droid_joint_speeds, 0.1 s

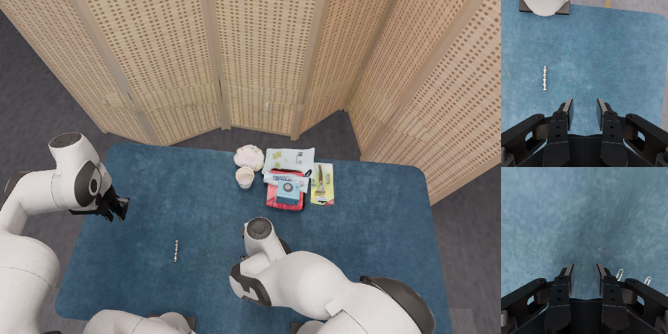R joints 16 -3 23 -165 9 156 -31, 251 -49 59, -11 -3 -99, 28 -96 0, 27. L joints -12 -23 32 -139 16 103 142, 329 413 273, -26 -3 -96, -8 100 -1, 29. Camera 71 -30 1185, 44 3 -90, 6 -100 0

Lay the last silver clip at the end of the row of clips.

[0.14, 0.23, 0.07, 0.26, -0.39, 0.04, 0.33, 0.69, 0.00, 0.00, 0.00, 0.00, 0.00, 0.00, 0.00, 0.66]
